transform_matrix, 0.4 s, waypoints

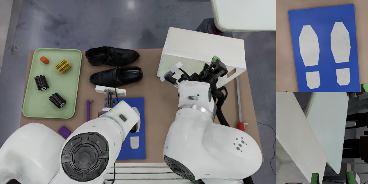R 508 -233 358, 81 -45 -37, 23 -35 91, 36. L 334 77 254, 18 0 -98, 0 -100 0, 82. Camera 305 3 847, 23 -1 -97, -2 -100 0
right matrix: 0.537 0.226 0.813 0.508 0.824 -0.347 -0.448 -0.233 0.181 0.910 -0.373 0.358; gripper: 0.036
left matrix: 0.984 0.001 0.176 0.334 0.001 -1.000 0.002 0.077 0.176 -0.002 -0.984 0.254; gripper: 0.082

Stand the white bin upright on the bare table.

right matrix: 0.380 0.132 0.916 0.533 0.925 -0.026 -0.380 -0.250 -0.026 0.991 -0.132 0.244
left matrix: 0.985 0.002 0.174 0.333 0.002 -1.000 -0.001 0.078 0.174 0.001 -0.985 0.255
